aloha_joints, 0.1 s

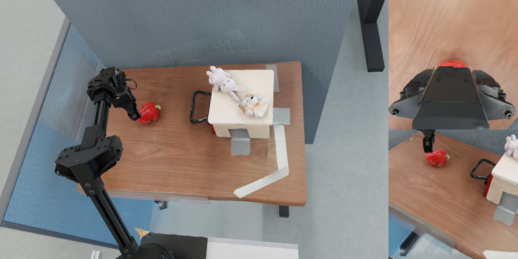R joints 21 33 -12 4 69 -103, 383 155 67, -1 0 -100, 84 55 -1, 50. Camera 22 -249 767, 39 28 -88, 19 -96 -22
[0.370, 0.569, -0.217, 0.062, 1.213, -1.805, 0.99]

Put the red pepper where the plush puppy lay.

[0.375, 0.589, -0.165, 0.065, 1.145, -1.860, 0.99]
